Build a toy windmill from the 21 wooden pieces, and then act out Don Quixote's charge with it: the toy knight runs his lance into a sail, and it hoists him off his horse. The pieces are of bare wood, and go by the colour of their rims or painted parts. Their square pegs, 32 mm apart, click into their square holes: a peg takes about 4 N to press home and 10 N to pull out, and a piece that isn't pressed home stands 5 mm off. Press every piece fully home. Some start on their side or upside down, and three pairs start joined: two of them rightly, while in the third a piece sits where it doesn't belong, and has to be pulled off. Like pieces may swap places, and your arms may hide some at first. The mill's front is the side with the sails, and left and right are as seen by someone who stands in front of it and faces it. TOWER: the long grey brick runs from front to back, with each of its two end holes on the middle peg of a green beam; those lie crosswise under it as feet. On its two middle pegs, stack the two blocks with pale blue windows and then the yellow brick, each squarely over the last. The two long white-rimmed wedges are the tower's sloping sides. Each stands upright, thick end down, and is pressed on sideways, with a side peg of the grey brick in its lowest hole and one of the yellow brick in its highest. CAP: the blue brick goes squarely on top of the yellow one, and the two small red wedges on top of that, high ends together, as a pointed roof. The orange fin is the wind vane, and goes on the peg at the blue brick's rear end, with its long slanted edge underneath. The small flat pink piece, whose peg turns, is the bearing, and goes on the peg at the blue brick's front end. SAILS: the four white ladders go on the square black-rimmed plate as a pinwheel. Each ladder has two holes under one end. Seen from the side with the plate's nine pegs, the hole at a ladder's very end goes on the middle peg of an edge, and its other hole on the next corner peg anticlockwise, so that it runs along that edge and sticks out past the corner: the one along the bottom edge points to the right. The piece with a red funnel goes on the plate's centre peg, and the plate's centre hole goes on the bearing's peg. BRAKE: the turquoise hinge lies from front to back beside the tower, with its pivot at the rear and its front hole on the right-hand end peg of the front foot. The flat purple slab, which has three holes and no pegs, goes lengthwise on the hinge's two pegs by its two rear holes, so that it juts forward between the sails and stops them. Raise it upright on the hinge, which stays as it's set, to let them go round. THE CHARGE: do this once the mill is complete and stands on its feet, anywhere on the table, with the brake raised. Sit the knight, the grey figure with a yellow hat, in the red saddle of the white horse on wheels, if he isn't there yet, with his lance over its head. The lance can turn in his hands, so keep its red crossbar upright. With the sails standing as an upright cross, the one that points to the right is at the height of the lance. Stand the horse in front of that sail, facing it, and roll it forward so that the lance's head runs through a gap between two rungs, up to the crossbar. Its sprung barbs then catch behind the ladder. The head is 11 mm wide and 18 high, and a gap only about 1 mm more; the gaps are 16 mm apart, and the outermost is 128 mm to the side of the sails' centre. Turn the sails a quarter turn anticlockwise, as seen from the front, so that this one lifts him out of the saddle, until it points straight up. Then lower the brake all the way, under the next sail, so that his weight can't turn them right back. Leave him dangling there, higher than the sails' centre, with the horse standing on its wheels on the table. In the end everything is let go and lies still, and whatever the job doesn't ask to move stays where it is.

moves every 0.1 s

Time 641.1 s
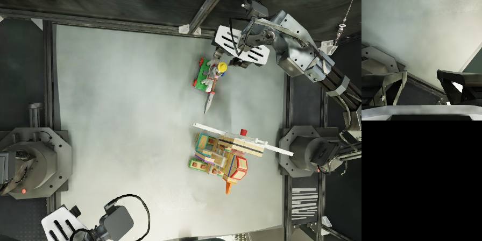C604 R565647294500600497405501533044 L468632190501600496449504586049

R497498501
R497498501
R498498501
R499498502
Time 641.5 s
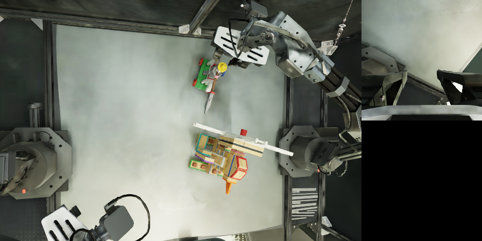C604 R564647294500600498405501531044 L468632190501600496449504586049

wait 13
R500503500
R500504501
R501511500
R501515499
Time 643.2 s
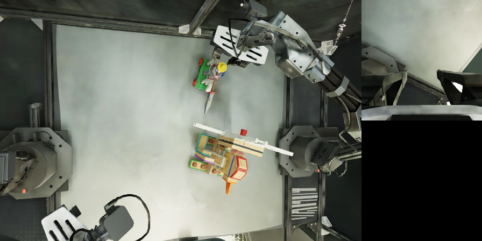C604 R563648295498600499405499531044 L468632190501600496449504586049

R502521499
R503523499
R503523498
R504521499
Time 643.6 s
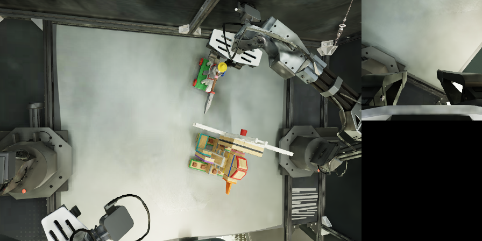C604 R563654295498600499405499531044 L468632190501600496449504586049

R503518498
R503516499
R504513498
R504510498
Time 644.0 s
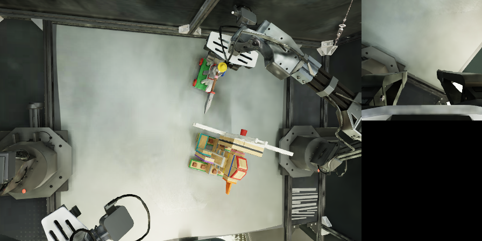C604 R563657295498600499405499531044 L468632190501600496449504586049

R503507498
R504506499
R504506499
R503505498
R504505498
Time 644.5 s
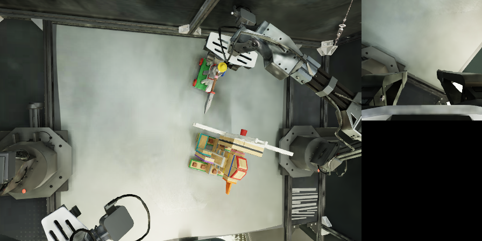C604 R563658295498600499405499531044 L468632190501600496449504586049

R503504498
R502503499
R502502499
R502502499
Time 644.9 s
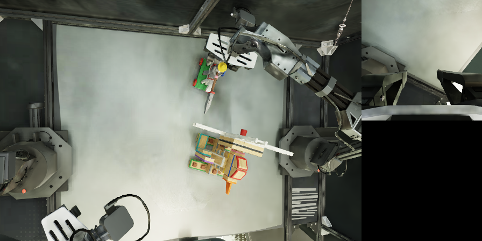C604 R563659294499600498405500531044 L468632190501600496449504586049

hold
hold
hold
hold
R500499501500500501460
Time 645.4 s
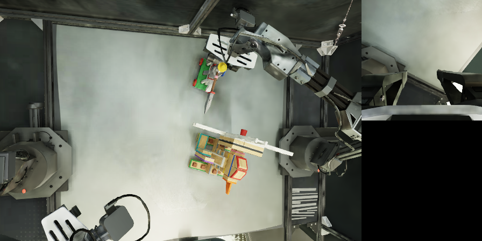C604 R564659294500600498405500531037 L468632190501600496449504586049

R500499501501500501460
R500499501500500500470
R500499501500500500479
R500499500500500500479
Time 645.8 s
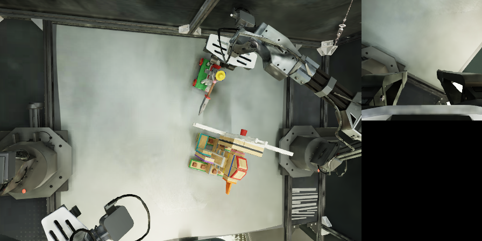C604 R564659294499600498405500530022 L468632190501600496449504586049

R499499500500500500479
R499499500
R500499500
hold
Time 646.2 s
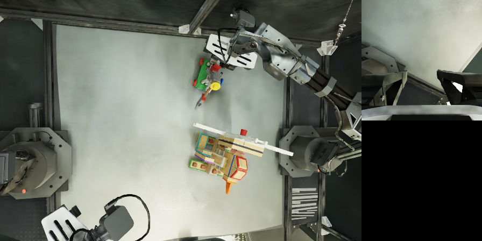C604 R564659294500600498405500530022 L468632190501600496449504586049

hold
hold
R498498501
R499499502
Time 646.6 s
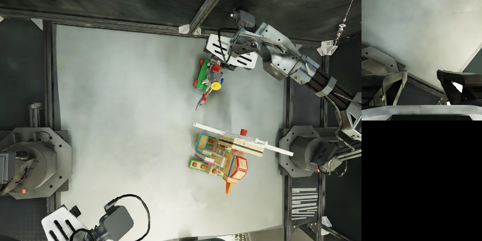C604 R564659294500600498405501530022 L468632190501600496449504586049

hold
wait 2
R499501499
R499501498
R498500495
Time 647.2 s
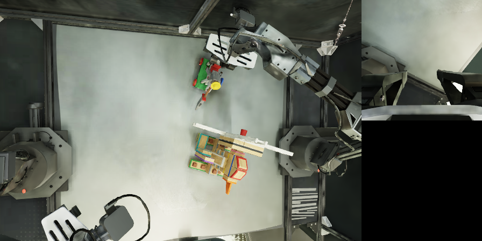C604 R564659294499600498405500530022 L468632190501600496449504586049

R497500494
R496501491
R495500488
R493501485
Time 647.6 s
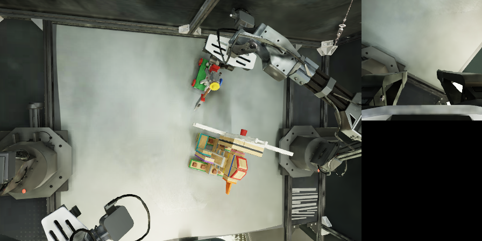C604 R563659293499600498405500531022 L468632190501600496449504586049

R493501483
R494501484
R495500486
R496501487
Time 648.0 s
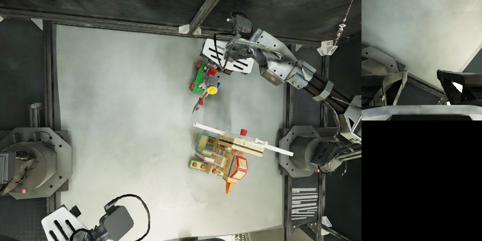C604 R561659291499600498405500531022 L468632190501600496449504586049

R497500488
R497500489
R498500491
R498500492
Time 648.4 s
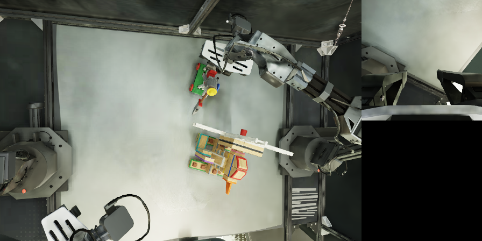C604 R561659290499600498405500531022 L468632190501600496449504586049

R499501492
R498500492
R499500493
R499500496
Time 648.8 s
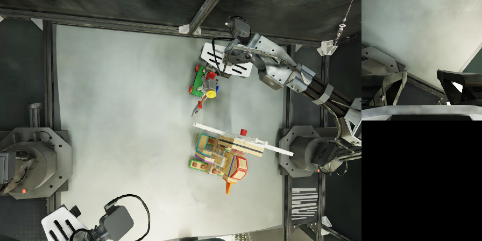C604 R560659288499600498405500530022 L468632190501600496449504586049

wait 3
R502500501
R501500503
R502500506
R503500509
R503500513
R504500517
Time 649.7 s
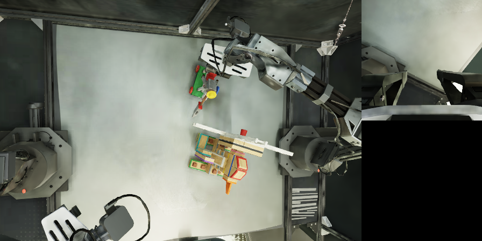C604 R560659288500600498404501530022 L468632190501600496449504586049

R504500519
R504500519
R503500516
R502500513
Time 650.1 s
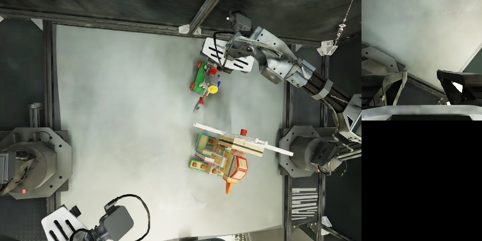C604 R561659292500600498405501530022 L468632190501600496449504586049

R501500510
R501500509
R501500508
R501500508
R501500508
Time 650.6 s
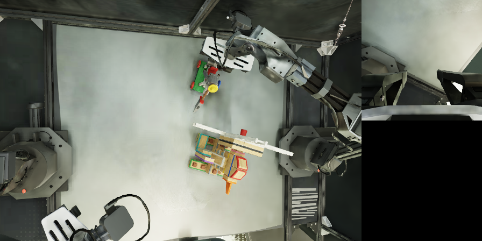C604 R561659292500600498405501530022 L468632190501600496449504586049

R501500508
R501500506
R501500504
R500500502
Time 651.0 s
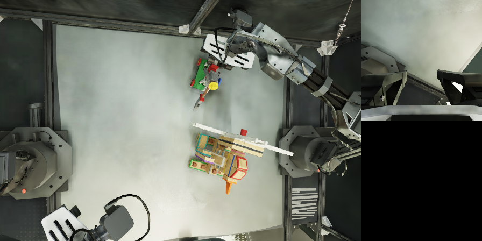C604 R562659294500600498405500531022 L468632190501600496449504586049

hold
hold
hold
R500500500500500501518
R499500500500500501518
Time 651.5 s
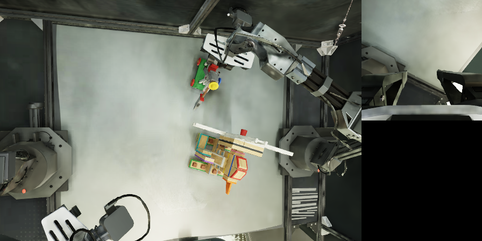C604 R561659294499600498405500530030 L468632190501600496449504586049

R501500500500500500515
hold
hold
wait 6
R501497500
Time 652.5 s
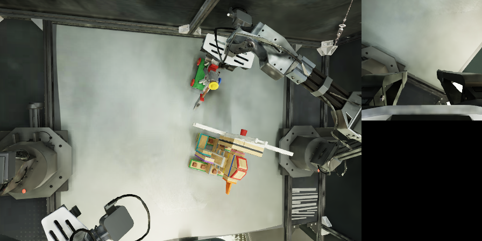C604 R562660294499600498405500530038 L468632190501600496449504586049

R500495500
R500487500
R499480501
R497472502
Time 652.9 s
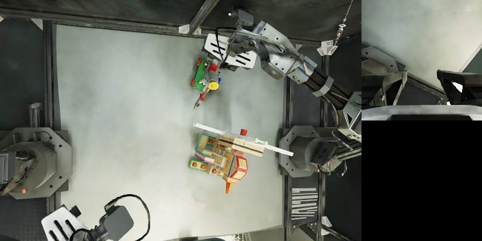C604 R562658293501600497405502530038 L468632190501600496449504586049

R497467502
R495463500
R494461497
R490459485502500501515
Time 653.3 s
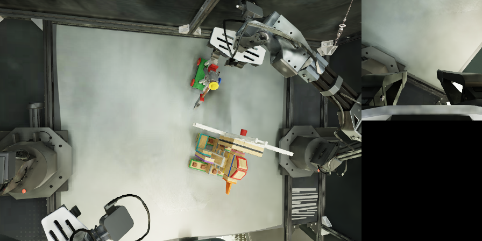C604 R563647293501600497405502531041 L468632190501600496449504586049

R486458475503501500515
R481463463504501500509
R480467457505500500500
R485478464504500501500
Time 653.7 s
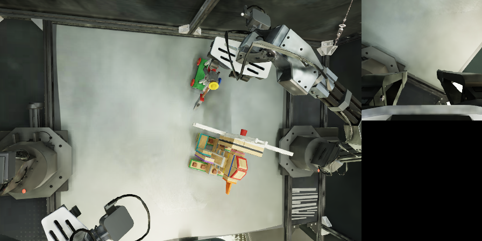C604 R559637284503600500406503533053 L468632190501600496449504586049

R489486473503500501500
R495494485
R497498493
R498499496
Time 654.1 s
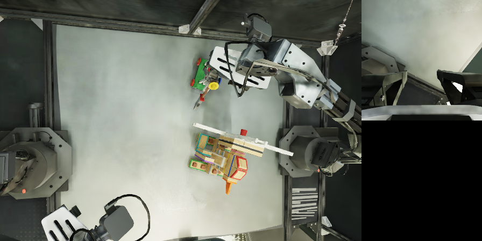C604 R557634278502600502405501533053 L468632190501600496449504586049

R498499496
R497499496
R497498496
R498498496
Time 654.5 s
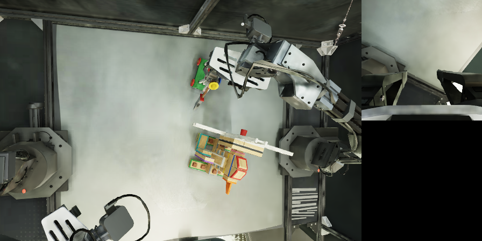C604 R556634278502600502406501533053 L468632190501600496449504586049

R498498498
R499500499
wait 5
R500502500
R500505500
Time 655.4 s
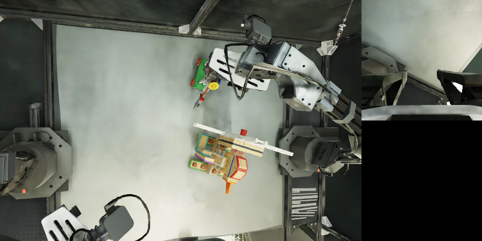C604 R556634277502600503406501533053 L468632190501600496449504586049

R500510500
R501514501
R501517501
R502519501
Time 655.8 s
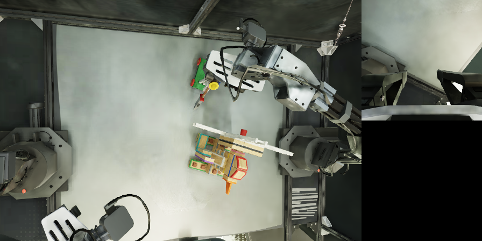C604 R556639277501600503405500533053 L468632190501600496449504586050

R502518501
R502517501
R502514502
R501513502
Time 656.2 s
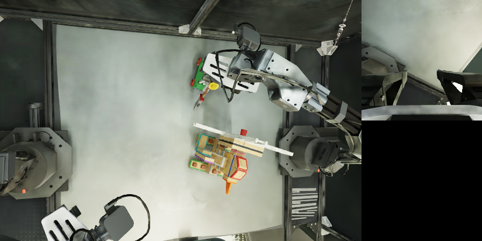C604 R556644277501600503405500532053 L468632190501600496449504586050

R502509502
R502508502
R502506502
R502505502
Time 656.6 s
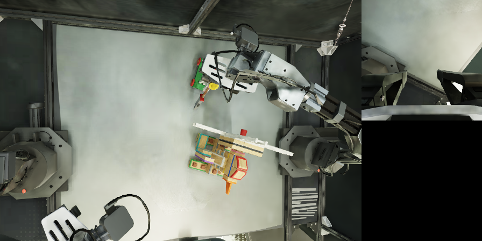C604 R556645277501600503405500532053 L468632190501600496449504586050

R502504502
R503504501
R503504501
R503504502
R501502501
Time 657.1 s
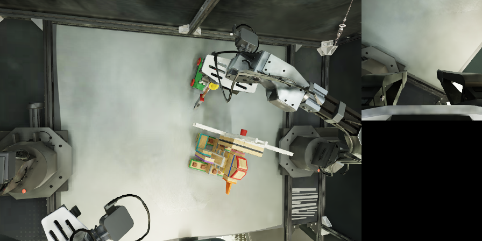C604 R556646277501600503405500532053 L468632190501600496449504586050

R501502502
R501502502
R501502502
R501501502
R500502501
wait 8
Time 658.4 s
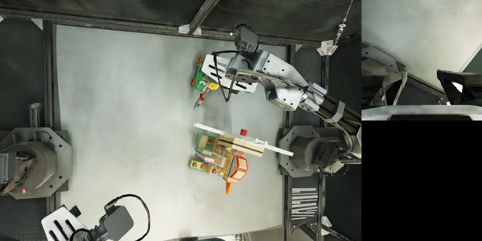C604 R556646277502600503405501532053 L468632190501600496449504586050

R500499500500499500460
R500499500500499500460
R500500500500500500460
R499499500501500500464
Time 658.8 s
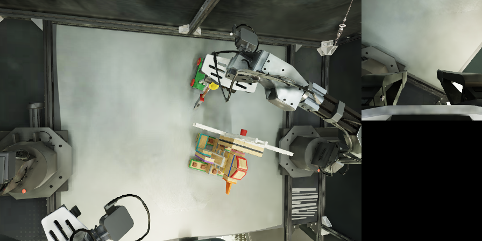C604 R557646277502600503405501532037 L468632190501600496449504586050

R500500501501500500464
R500499500500499500464
hold
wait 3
R499498500
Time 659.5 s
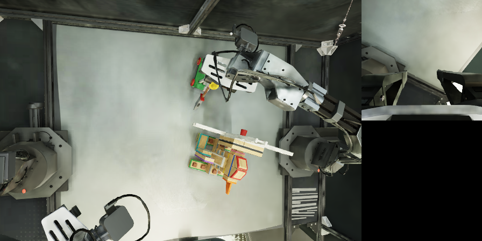C604 R557646278502600503405501532037 L468632190501600496449504586050

R500498500
R500496500
R500493500
R500492501498500501490
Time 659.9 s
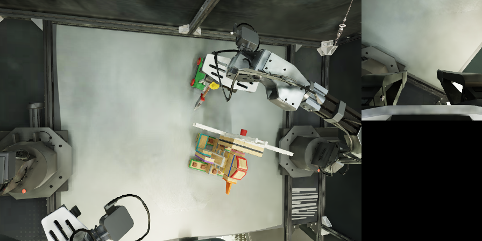C604 R556644277502600502405501532037 L468632190501600496449504586050

R500493501495500502490
R502495503491501503490
R503498505488501504490
R502499505485501505490
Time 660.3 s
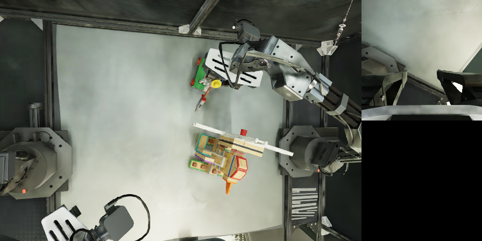C604 R557643278498600491405501531037 L468632190501600496449504586050

R502499504484500506490
R501499504483500506490
R501499504483500506490
R501499503482500506490
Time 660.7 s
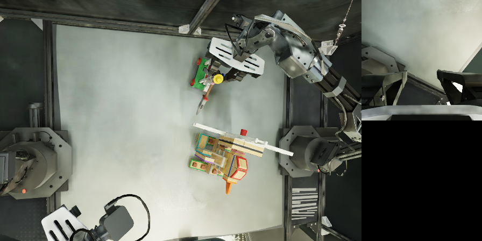C604 R557643280491595471405501531037 L468632190501600496449504586050

R501498503482500506490
R501498503482500506490
R501498504482500507490
R501498503482500507490
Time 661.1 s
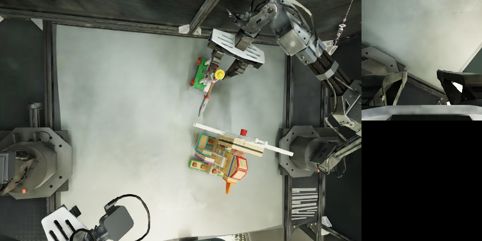C604 R558643281485586452405501531037 L468632190501600496449504586050

R501497503483500507490
R500497502484499506490
R500496502486499506490
R500496501489499505490
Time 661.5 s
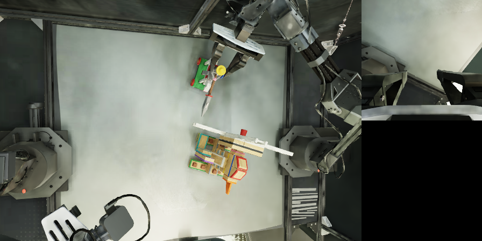C604 R558643283480575437405501531037 L468632190501600496449504586050

R500496500492499504490
R500496500496500503490
R499496499
R499497499
